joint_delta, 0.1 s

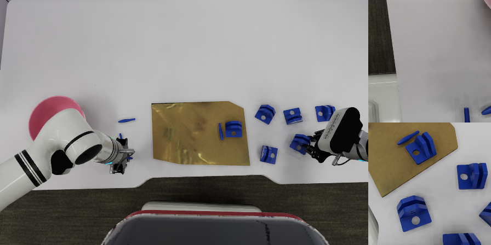R joints 1 101 -98 -72 57 61 -70, 262 -275 48, 18 32 -93, 87 -50 0, 19. L joints -25 -102 136 82 -36 -70 -136, 220 206 38, 0 -1 -100, 100 -6 0, 8. Camera 143 7 861, 21 5 -98, 1 -100 -5

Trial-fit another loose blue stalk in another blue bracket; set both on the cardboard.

R486452510356501591581481 L496578433635397418504492
